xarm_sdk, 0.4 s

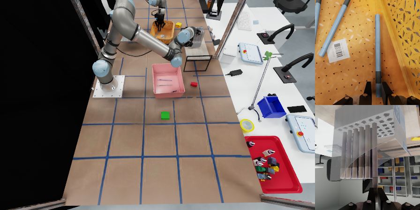R 733 -26 314, 45 83 -34, -88 48 0, 7. L 445 438 19, -13 -32 -94, -92 39 0, 17. Camera 420 -1111 979, 0 49 -87, 100 -1 -1
right.set_servo_cartesian([732.7, -26.4, 313.6, -179.8, 70.3, -118.4])
right.set_gripper_position(67)
left.set_servo_cartesian([445.2, 438.4, 19.4, 180.0, -20.1, -112.7])
left.set_gripper_position(163)

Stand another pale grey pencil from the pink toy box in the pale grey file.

right.set_servo_cartesian([732.6, -26.2, 313.5, -179.9, 70.4, -118.6])
right.set_gripper_position(174)
left.set_servo_cartesian([445.1, 438.3, 20.4, 180.0, -20.1, -113.2])
left.set_gripper_position(4)
